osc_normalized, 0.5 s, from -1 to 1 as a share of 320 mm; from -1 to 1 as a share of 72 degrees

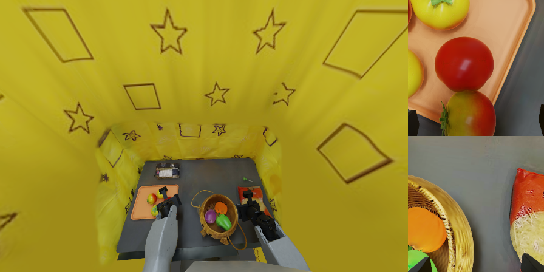R 350 -161 219, 60 14 -79, 20 -98 -3, 61. L 381 274 137, 41 21 -89, 48 -88 2, 83. Base. Camera 158 61 985, 69 0 -73, 0 -100 0

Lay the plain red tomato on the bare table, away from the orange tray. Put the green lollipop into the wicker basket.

[0.000, 0.000, 0.000, 0.000, 0.000, 0.000, -0.38, -0.023, 0.014, -0.015, -0.006, 0.024, 0.030, -0.87, 0.000, 0.000, 0.000]
